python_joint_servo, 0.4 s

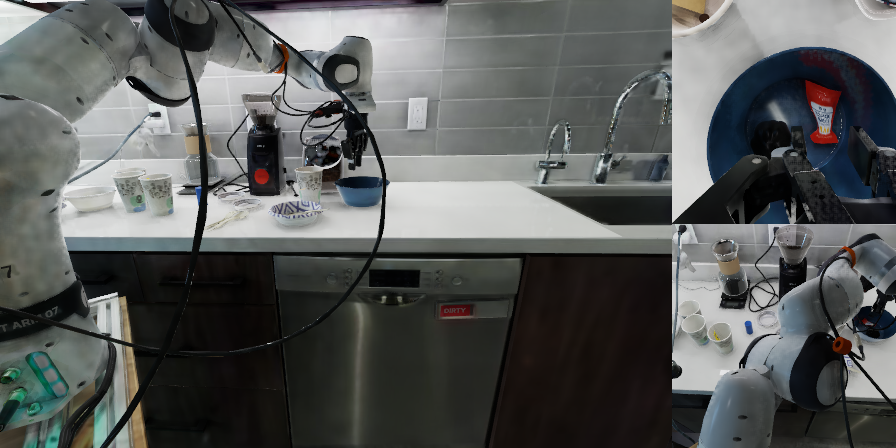R joints 41 56 -45 -58 44 108 68, 265 -758 122, 13 -9 -99, 41 -90 14, 36. Camera -554 -136 301, 78 -52 -34, -56 -83 -2
arm.servo_j([0.718, 0.979, -0.778, -1.007, 0.770, 1.882, 1.181])
arm.gripper.move(0.036)

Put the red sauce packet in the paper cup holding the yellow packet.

arm.servo_j([0.661, 1.048, -0.772, -0.880, 0.775, 1.854, 1.232])
